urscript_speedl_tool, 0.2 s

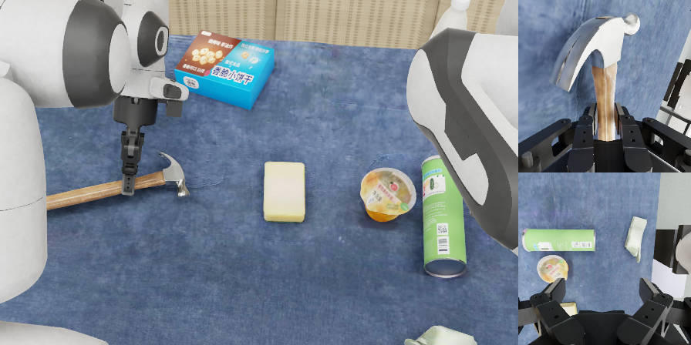R 276 696 461, 1 100 -3, -12 -3 -99, 85. L -231 969 643, -13 71 -69, 15 -67 -73, 20. Camera 1008, 0 83 56, 100 0 0

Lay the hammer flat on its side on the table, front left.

speedl(in_tool([0.000, 0.000, 0.000, 0.00, 0.00, 0.00]), a=5) # right
rq_move(0) # right
speedl(in_tool([-0.009, -0.022, 0.015, -0.01, -0.02, -0.01]), a=5) # left
rq_move(255) # left
